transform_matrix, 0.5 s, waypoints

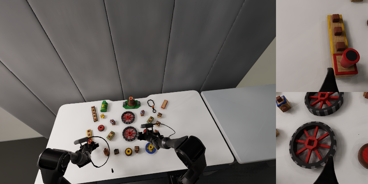R 319 -96 92, 62 34 -70, 21 -94 -27, 54. L 293 294 56, 69 18 -70, 26 -97 0, 45. Camera -75 -47 1007, 65 -4 -76, -9 -100 -3
right matrix: 0.753 0.206 0.625 0.319 -0.027 -0.939 0.342 -0.096 0.657 -0.274 -0.702 0.092; gripper: 0.054
left matrix: 0.680 0.256 0.687 0.293 0.178 -0.967 0.185 0.294 0.711 -0.004 -0.703 0.056; gripper: 0.045

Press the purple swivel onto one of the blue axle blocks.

right matrix: 0.608 -0.711 0.353 0.325 -0.794 -0.556 0.246 -0.145 0.021 -0.429 -0.903 0.076; gripper: 0.053
left matrix: 0.685 0.257 0.681 0.290 0.179 -0.966 0.185 0.295 0.706 -0.005 -0.708 0.057; gripper: 0.046
